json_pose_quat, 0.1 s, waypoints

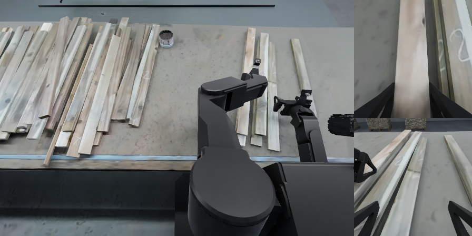R 446 -237 82, 93 -2 -36, -2 -100 0, 99. L 588 -93 36, 63 -16 -76, -24 -97 0, 49. Camera -3 277 752, 45 1 -89, 1 -100 -1
{"right": {"position": [0.446, -0.237, 0.082], "rotation": [0.006, 0.825, -0.007, 0.566], "gripper": 0.099}, "left": {"position": [0.588, -0.093, 0.036], "rotation": [0.042, 0.931, -0.111, 0.346], "gripper": 0.049}}

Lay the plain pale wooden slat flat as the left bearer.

{"right": {"position": [0.448, -0.235, 0.084], "rotation": [-0.003, 0.834, 0.028, 0.551]}, "left": {"position": [0.588, -0.093, 0.086], "rotation": [0.042, 0.932, -0.111, 0.342], "gripper": 0.005}}
